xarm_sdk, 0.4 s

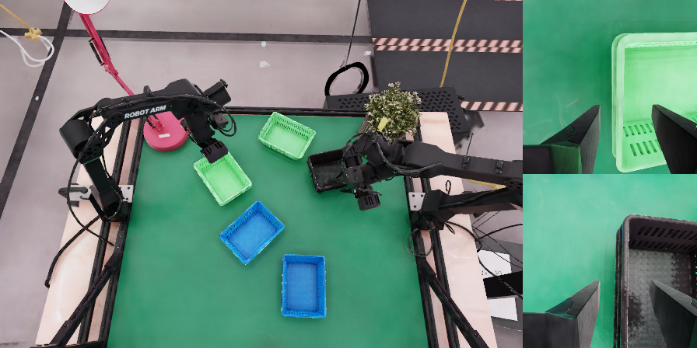R 75 -203 99, 2 53 -85, 95 26 19, 35. L 171 185 85, -18 -14 -97, -78 -58 23, 35. Camera -276 19 1004, 38 1 -92, 2 -100 0
right.set_servo_cartesian([74.9, -202.8, 99.4, 167.7, -29.5, 111.6])
right.set_gripper_position(380)
left.set_servo_cartesian([171.3, 184.9, 84.5, 166.9, -0.4, -53.5])
left.set_gripper_position(380)

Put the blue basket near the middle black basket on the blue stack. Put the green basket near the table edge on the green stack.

right.set_servo_cartesian([7.0, -117.1, 110.0, 167.8, -29.6, 123.0])
right.set_gripper_position(390)
left.set_servo_cartesian([217.7, 119.9, 109.7, 167.6, -11.8, -41.2])
left.set_gripper_position(390)
